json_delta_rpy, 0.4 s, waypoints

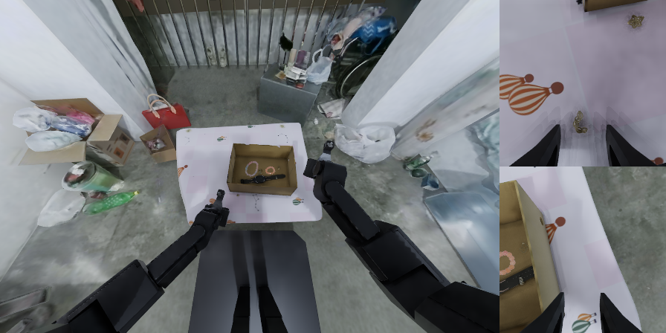R 494 -237 182, 51 -16 -85, -31 -95 -1, 29. L 359 155 22, 39 -10 -92, -25 -97 -1, 38. Base. Camera 218 25 688, 50 0 -87, 1 -100 0

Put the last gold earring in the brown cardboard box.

{"right": {"position": {"x": 0.2, "y": -0.1, "z": 0.1}, "grip": 0.30}, "left": {"position": {"x": 2.5, "y": -0.4, "z": 0.9}, "rotation": {"roll": -0.3, "pitch": -0.2, "yaw": 0.4}}}
